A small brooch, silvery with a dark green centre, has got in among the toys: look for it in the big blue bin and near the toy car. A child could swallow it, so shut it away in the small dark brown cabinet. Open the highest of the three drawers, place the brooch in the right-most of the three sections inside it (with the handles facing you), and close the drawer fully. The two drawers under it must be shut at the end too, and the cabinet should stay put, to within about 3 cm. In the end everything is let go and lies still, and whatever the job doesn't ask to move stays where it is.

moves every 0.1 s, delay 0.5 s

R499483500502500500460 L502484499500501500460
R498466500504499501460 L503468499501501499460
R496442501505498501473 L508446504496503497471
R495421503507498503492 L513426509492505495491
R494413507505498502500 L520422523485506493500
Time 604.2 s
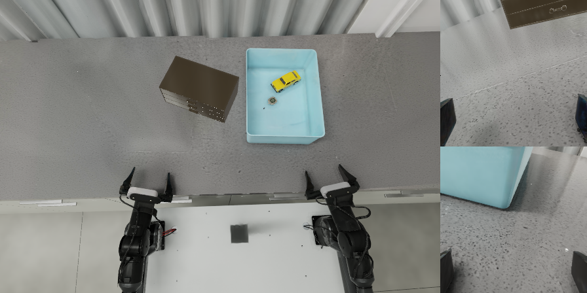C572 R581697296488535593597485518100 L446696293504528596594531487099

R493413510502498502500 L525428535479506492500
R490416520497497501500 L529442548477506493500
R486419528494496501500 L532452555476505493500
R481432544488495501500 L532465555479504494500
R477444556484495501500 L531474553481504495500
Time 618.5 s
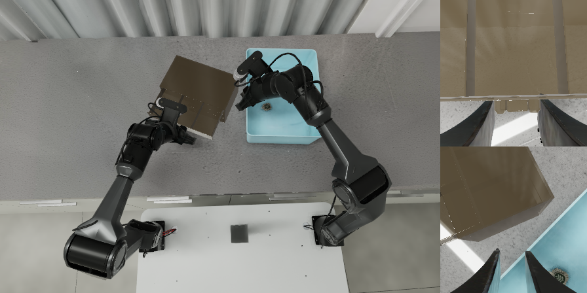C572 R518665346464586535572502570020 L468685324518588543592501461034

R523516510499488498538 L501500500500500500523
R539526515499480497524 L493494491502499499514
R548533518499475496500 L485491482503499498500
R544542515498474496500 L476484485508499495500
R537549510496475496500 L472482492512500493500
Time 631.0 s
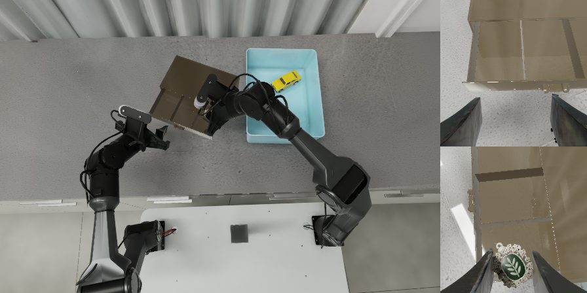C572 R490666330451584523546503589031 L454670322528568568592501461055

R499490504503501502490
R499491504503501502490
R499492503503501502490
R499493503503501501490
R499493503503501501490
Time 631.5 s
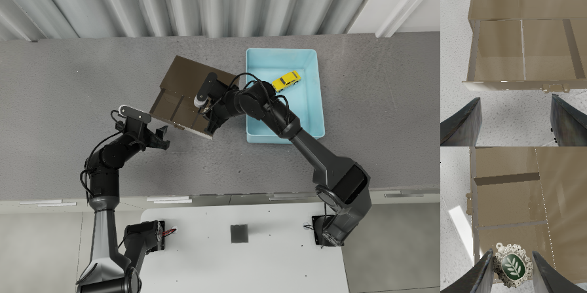C572 R490665330450583524546502589031 L454671323528568567592500461055

R499493503503501502490
R499493503503501502490
R499493503503501502490
R499493503503501501490
R499493503503501501490
R498496504
R497498504502501500490
R496499504
R496501505
R496503504501501499490
R496502504
R496502504
R496502504501501499490
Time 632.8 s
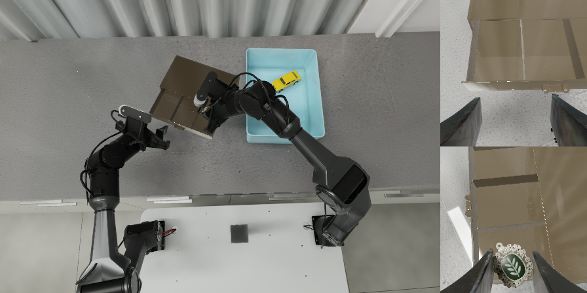C572 R490665331450583525547502588031 L454671323528568567592500461055

R496501504
R496502504
R497503503501500499490
R497501504
R497502504501501498490
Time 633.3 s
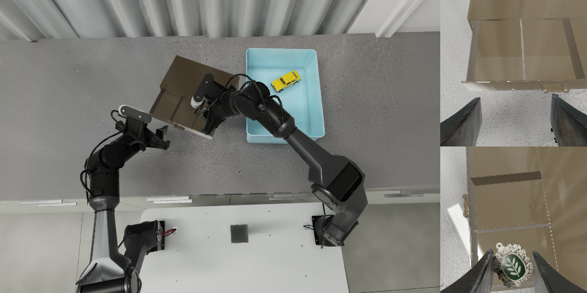C572 R489668331452584524547502588031 L454671323528568567592500461055

R497502503
R498501503
R498501503501500499490
R497502503501500499490
R497501502
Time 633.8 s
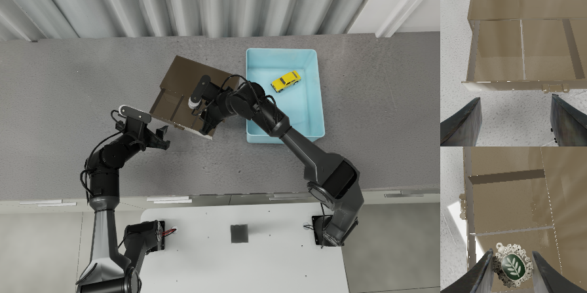C572 R487671332453586523547502588031 L454671323528568567592500461055

R498501502501500498490
R499501502
R500501502
R500502502
R500503502
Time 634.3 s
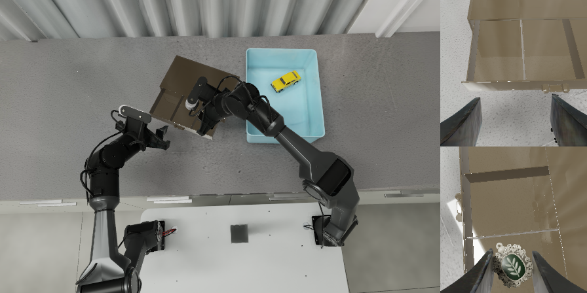C572 R486674332455587522547502588031 L454671323528568567592500461055

R500504502502501499490
R500504503
R500504503
R500504503
R500504503
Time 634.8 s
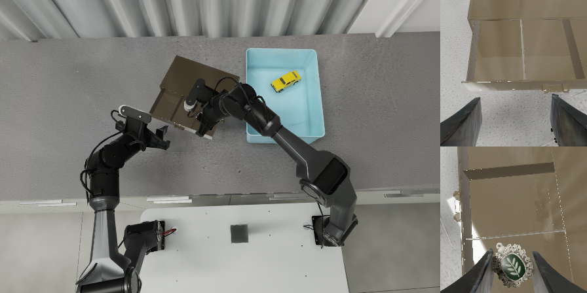C572 R485676332457588520546502589031 L454671323528568567592500461055

R500504503502501500490
R500503503
R500503502
R500505502
R500504502
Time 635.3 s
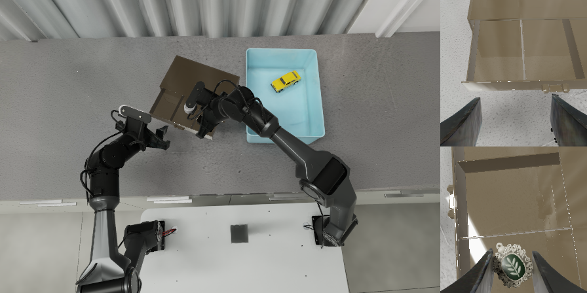C572 R485680332458588520546502589031 L454671323528568567592500461055

R500503503502500500490
R500502503
R501502503
R501504503
R501505503502500499490
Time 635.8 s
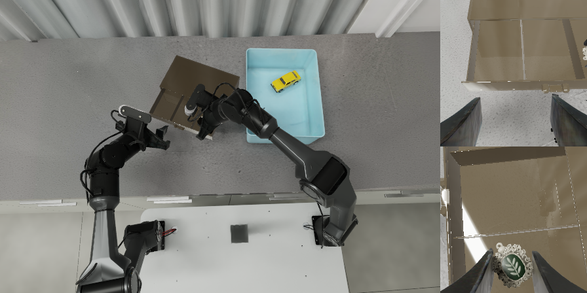C572 R485683331459589520547502588031 L454671323528568567592500461055

R501505502
R502504502
R500500500500500500490
hold
hold
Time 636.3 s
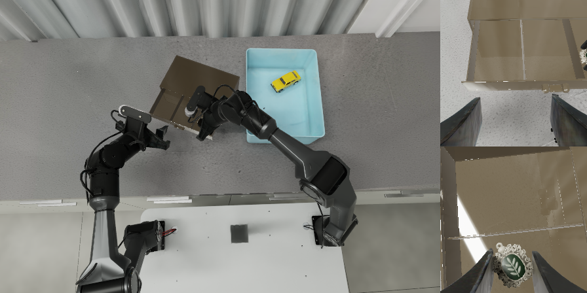C572 R485685332459589520547502588031 L454671323528568567592500461055

hold
R501501501500500500514
R501501501500500500509
R501500501500500500505
R501500501
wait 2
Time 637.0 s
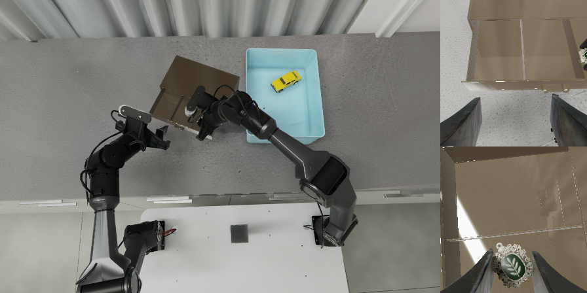C572 R485685332458589520547502588033 L454671323528568567592500461055

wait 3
R505486498501500501500
R508472496502500502500
R518459487505500506500
R525447479508500511500
R530449473510500515500 L509503494496500502500
R529458471511500516500 L519506489491500504500
R525469475510500515500 L522507486489500505500
R520475479509501513500 L519505487490499506500
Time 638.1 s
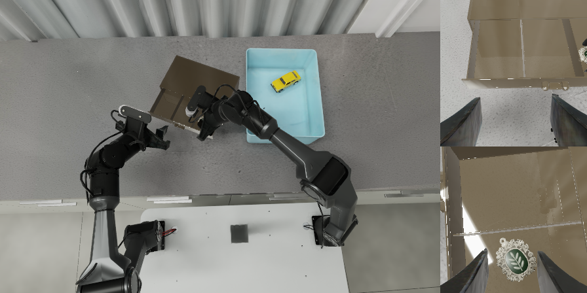C572 R486683331459589520547502588040 L454671323528568567592500461055

R515480486508501511500 L514505489492499506500
R511484490507501509500 L511504491493499506500
R505491497504501507500 L504502495497499505500
R500495502503501504500 L498500498499499504500
R497498505501501503500 L495498501501500504500
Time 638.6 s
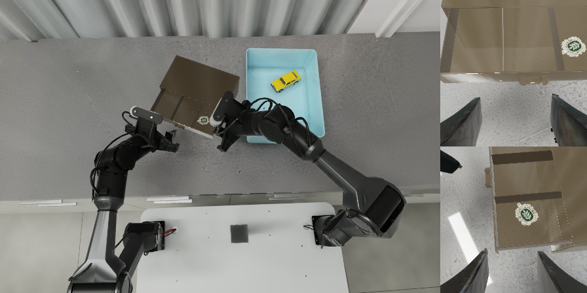C572 R499666319444578529546500589040 L461673319528575561592498461055

R496500506501502502500 L494498501501500504500
R496500506501502502500 L495498501501500504500
R496500505501501502500 L495498501501500504500
R496500505 L495498501501500504500
R496500505 L494498501501500504500
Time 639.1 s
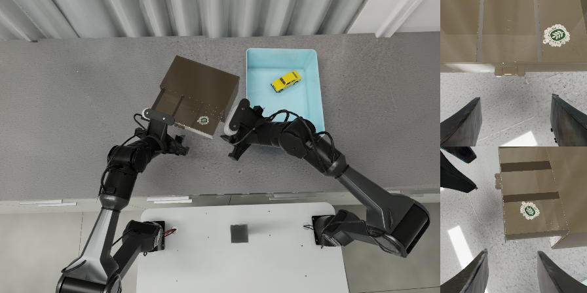C572 R504661314438572532546499589040 L466674316525580555592497462055

R496500506501502502500 L494498501501501503500
R496500505501502502500 L494498502501501503500
R497500505 L494498502501501504500
R497501504 L495498501501500503500
R497501504 L495497501501500503500
